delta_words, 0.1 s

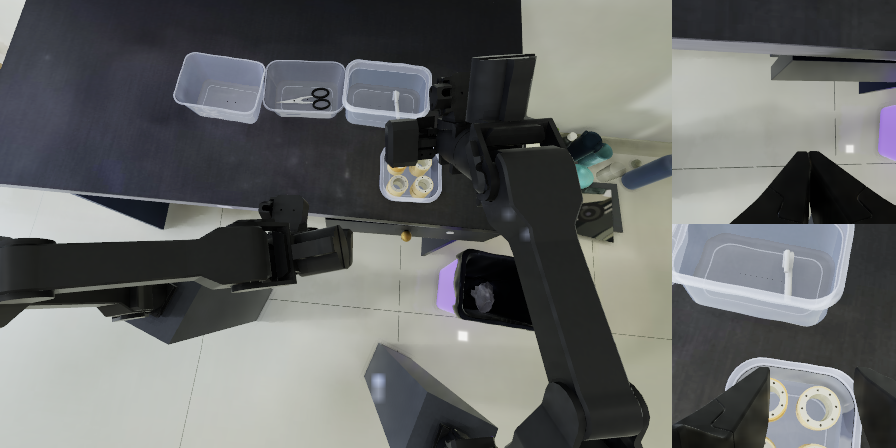R 158 477 259, -6 77 63, 100 0 10, 32. L -51 608 109, 21 91 35, 98 -19 -8, 0. Camera 675, 0 98 22, 100 0 0

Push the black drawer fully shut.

R right 2 up 7 near 16 tipnear 1 open 1 L right 0
